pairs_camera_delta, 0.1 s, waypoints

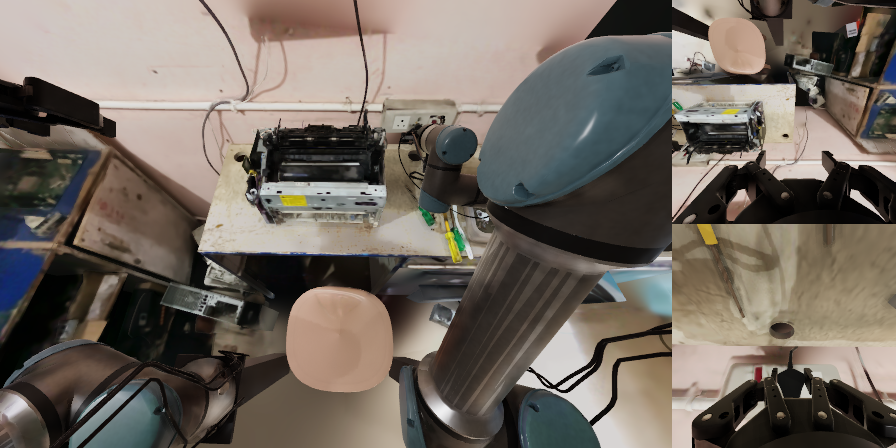R 261 -288 768, 4 -41 91, -100 -1 3, 46. L -356 -132 333, 1 -3 100, -100 -2 1, 88. Camera 651, -1 -44 -90

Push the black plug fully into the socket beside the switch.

R: position x=+3 y=+2 z=+4 rotation rx=-0.4 ry=-0.8 rz=+0.3 grip=-40
